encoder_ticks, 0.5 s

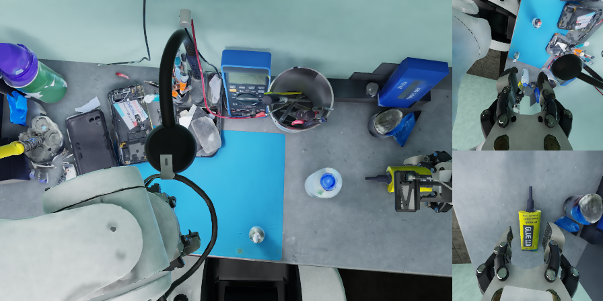R joints 44 -27 -78 -106 -49 -33 4, 323 -313 54, 5 38 -92, 100 1 6, 64. L joints -66 -57 35 -127 138 0 65, 254 106 323, -1 0 -100, 93 36 -1, 38. Camera 290 1 890, 11 6 -99, 1 -100 -6
2548,1742,1156,840,1495,1677,2092,64,1293,1396,2448,608,3619,2049,2791,38

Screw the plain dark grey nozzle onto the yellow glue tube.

2862,1815,999,781,1513,1532,2144,64,1293,1396,2448,608,3619,2049,2791,38
